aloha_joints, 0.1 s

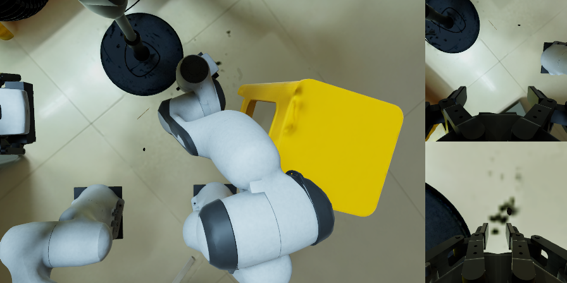R joints -15 14 25 -147 -13 159 28, 437 -115 46, 0 2 -100, -78 -63 -1, 26. L joints 0 -41 0 -132 0 90 44, 322 217 451, -2 0 -100, -100 -1 2, 85. Camera 318 -89 1033, -8 -12 -99, 1 -99 12
[-0.004, -0.724, 0.001, -2.311, -0.001, 1.571, 0.767, 1.00, -0.253, 0.242, 0.439, -2.561, -0.231, 2.778, 0.495, 0.31]

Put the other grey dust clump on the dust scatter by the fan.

[-0.004, -0.724, 0.001, -2.311, -0.001, 1.571, 0.767, 1.00, -0.238, 0.013, 0.620, -2.760, -0.013, 2.771, 0.343, 0.39]
